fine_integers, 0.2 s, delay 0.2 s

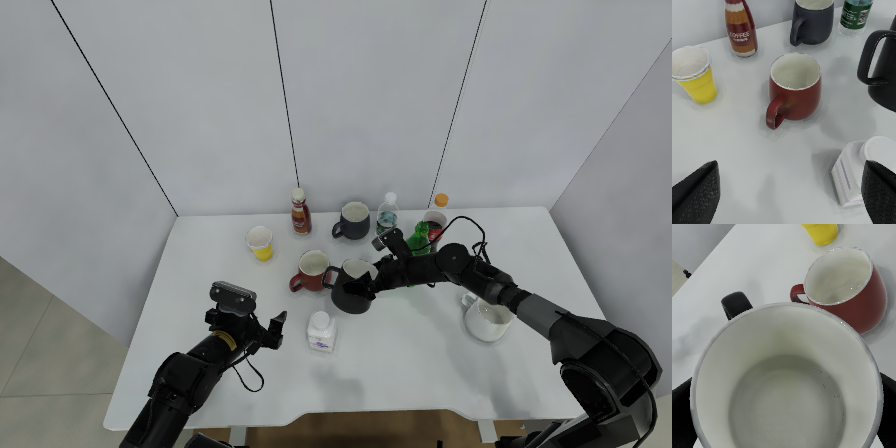R 317 21 179, 21 79 -58, 69 -54 -48, 88. L 232 217 216, 74 -29 -61, -37 -93 -2, 79. Camera -63 68 844, 63 0 -78, -2 -100 -2
31725,2073,17948,-21393,-7515,-6611,8842,23202,21750,21559,26387,-5180,13032,7932

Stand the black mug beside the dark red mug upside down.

29408,496,20313,-21338,-3162,-5047,7722,22672,20012,21740,25470,-4333,12872,9980
